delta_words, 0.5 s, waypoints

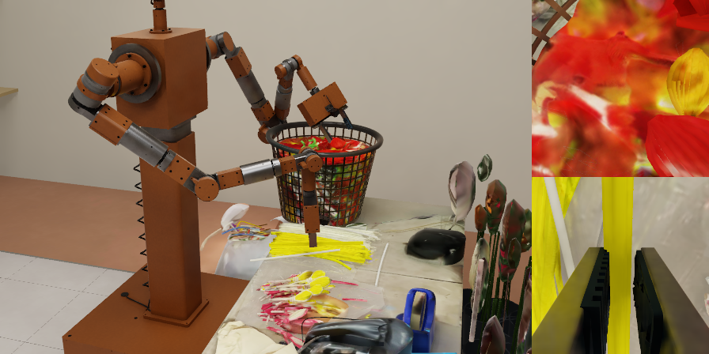R 145 842 1732, 9 99 6, -2 6 -100, 10. L 259 600 2105, 53 82 -21, -75 35 -56, 88. Camera 927, 0 34 94, 100 0 0

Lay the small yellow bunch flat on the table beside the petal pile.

R left 69 down 17 near 109 tipnear 3 ccw 35 tipright 1 close 10 L right 0
